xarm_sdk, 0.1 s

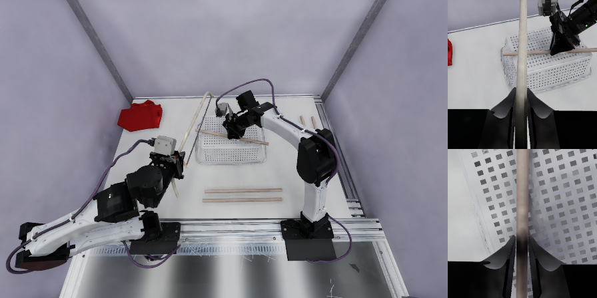R 391 -6 132, 18 65 -74, 96 -29 -2, 14. L 195 159 317, 94 -29 -17, -29 -96 0, 10. Camera -114 14 860, 51 1 -86, -1 -100 -2
right.set_servo_cartesian([391.3, -6.0, 131.6, -178.2, -42.3, 71.8])
right.set_gripper_position(141)
left.set_servo_cartesian([195.4, 158.6, 316.8, 179.2, -80.0, -16.0])
left.set_gripper_position(104)

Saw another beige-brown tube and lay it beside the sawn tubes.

right.set_servo_cartesian([385.5, 0.8, 131.6, -179.0, -44.1, 75.1])
right.set_gripper_position(0)
left.set_servo_cartesian([195.3, 158.7, 316.5, 179.2, -80.0, -16.1])
left.set_gripper_position(0)
